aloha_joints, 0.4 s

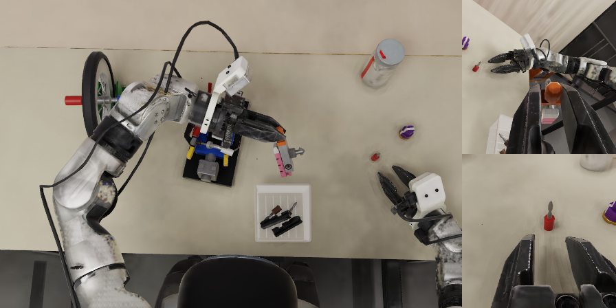R joints -1 -63 19 21 56 -19 36, 278 -270 26, 78 47 -41, 51 -86 -1, 26. L joints -86 42 -60 29 -91 48 -59, 290 -50 219, -23 -96 -17, -75 6 66, 12. Camera 72 8 938, 25 1 -97, 5 -100 0
[-1.495, 0.739, -1.055, 0.515, -1.588, 0.835, -1.038, 0.14, -0.015, -1.098, 0.332, 0.368, 0.978, -0.327, 0.634, 0.31]

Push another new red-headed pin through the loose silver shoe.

[-1.507, 0.743, -1.050, 0.541, -1.590, 0.834, -1.055, 0.00, -0.015, -1.098, 0.332, 0.373, 0.978, -0.327, 0.635, 0.32]
